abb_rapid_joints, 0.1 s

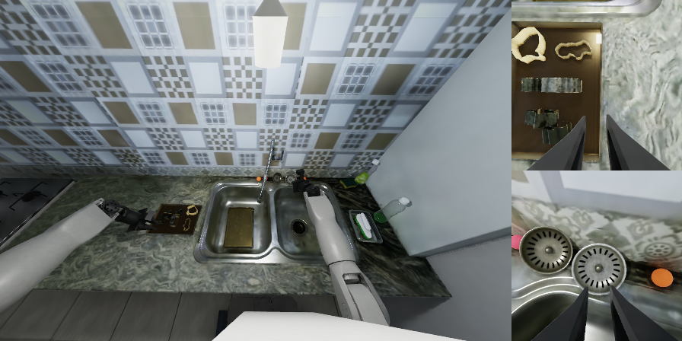R joints -14 -5 4 72 2 -28 15, 738 -191 62, 80 22 -56, 26 -97 -1, 24. L joints -1 72 -23 -77 9 -17 68, 426 559 93, 1 -47 -89, -100 0 -1, 23. Torso joints -100. Base. Camera 156 59 805, 67 0 -74, 1 -100 0
T_ROB_R: MoveAbsJ [-13.6,-5.1,3.9,71.6,2.0,-27.8,14.5], vmax, fine, tool0;
T_ROB_R: g_MoveTo 24.4;
T_ROB_L: MoveAbsJ [-1.0,72.0,-22.5,-77.0,8.8,-17.3,68.0], vmax, fine, tool0;
T_ROB_L: g_MoveTo 23.0;
Set_torso [-100.0];
Set_base [0.0,0.0,0.0];

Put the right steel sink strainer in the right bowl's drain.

T_ROB_R: MoveAbsJ [-13.9,-5.1,4.0,70.8,1.9,-27.8,13.4], vmax, fine, tool0;
T_ROB_R: g_MoveTo 25.7;
T_ROB_L: g_MoveTo 23.6;
